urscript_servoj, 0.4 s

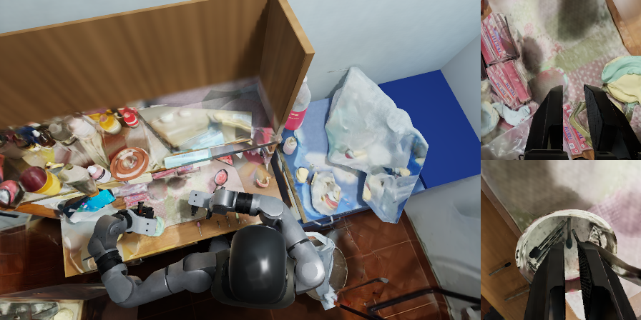R joints -94 15 70 35 81 75 -16, 205 148 49, 17 22 -96, 98 -13 14, 9. L joints 44 73 46 16 -13 -54 -71, 143 336 120, 38 -36 -85, -90 9 -43, 15. Camera 45 49 1081, 30 1 -95, 9 -100 1
servoj([-1.6355, 0.2601, 1.2175, 0.6098, 1.4060, 1.3092, -0.2867]) # right
rq_move(228) # right
servoj([0.7682, 1.2695, 0.7985, 0.2824, -0.2184, -0.9338, -1.2378]) # left
rq_move(207) # left

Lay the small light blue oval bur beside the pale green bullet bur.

servoj([-1.6337, 0.2600, 1.2153, 0.6098, 1.4060, 1.3105, -0.2887]) # right
rq_move(255) # right
rq_move(206) # left
